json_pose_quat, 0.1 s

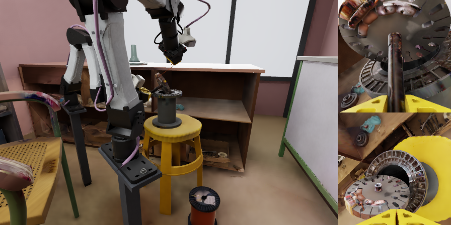R 329 -128 309, 54 40 -74, 3 -89 -46, 0. L 267 -13 165, 100 -8 -1, -8 -92 -37, 14. Camera -163 -687 346, 60 73 -33, 77 -64 0
{"right": {"position": [0.329, -0.128, 0.309], "rotation": [0.231, -0.931, 0.052, -0.276], "gripper": 0.000}, "left": {"position": [0.267, -0.013, 0.165], "rotation": [0.105, -0.690, 0.164, -0.697], "gripper": 0.014}}

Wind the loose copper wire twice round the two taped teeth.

{"right": {"position": [0.369, -0.131, 0.324], "rotation": [0.194, -0.933, 0.115, -0.282]}, "left": {"gripper": 0.000}}
